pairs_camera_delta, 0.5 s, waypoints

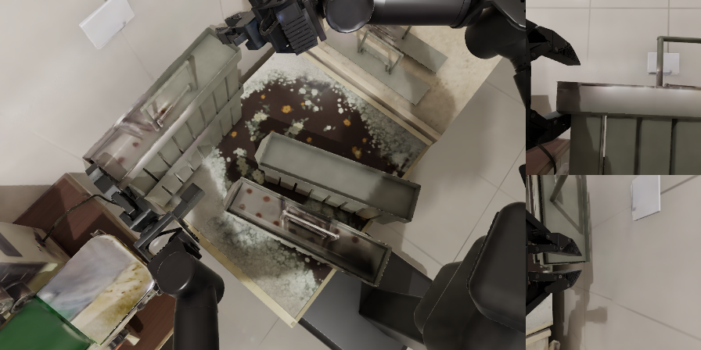R -85 -337 783, -57 -29 77, 65 -73 21, 26. L -353 -8 737, -72 -68 14, -2 22 98, 79. Camera 1065, 0 -27 -96

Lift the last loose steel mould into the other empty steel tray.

R: position x=+32 y=+4 z=-3 rotation rx=+5.6 ry=+3.2 rz=-16.2 grip=+1 | L: position x=+48 y=+48 z=+11 rotation rx=-2.6 ry=+1.9 rz=-1.7 grip=+1
